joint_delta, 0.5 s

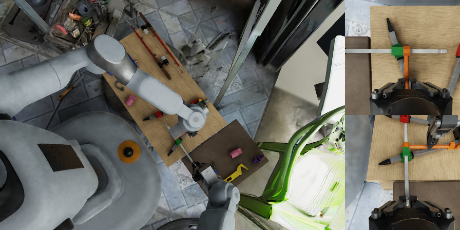R joints -26 36 -47 81 14 -6 -46, 388 -197 194, 0 48 -88, 100 -1 0, 7. L joints 2 -86 72 -62 30 -22 64, 450 -62 194, 0 1 -100, 0 100 1, 9. Camera 279 -181 1424, 13 17 -98, 81 -58 0

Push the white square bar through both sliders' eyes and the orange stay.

R500511499509498482506493 L500500500500500500500491
